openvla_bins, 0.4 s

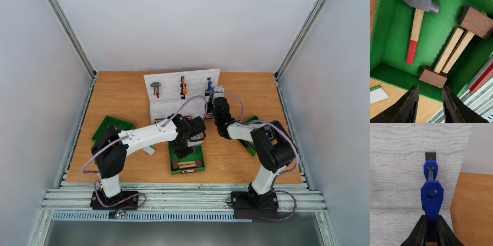R 135 -132 1001, -11 -67 73, 99 -9 6, 11. L -19 134 901, -1 51 86, 53 73 -42, 27. Camera 951, 1 -50 -86

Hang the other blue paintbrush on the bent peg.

128 127 128 128 128 128 0 128 128 128 128 128 128 71
